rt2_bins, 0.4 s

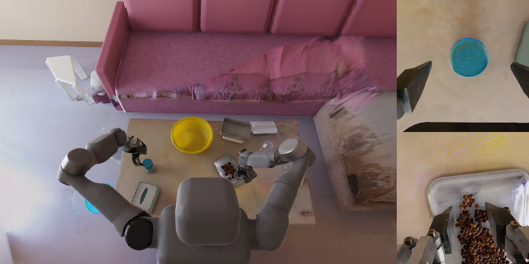R 403 -248 50, -1 -1 -100, -52 86 0, 38. L 466 358 172, 0 -32 -95, -100 3 0, 87. Camera -83 28 1523, 49 0 -87, 2 -100 1

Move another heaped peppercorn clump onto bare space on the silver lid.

0 151 141 124 128 127 127 144 128 128 128 128 128 128 1
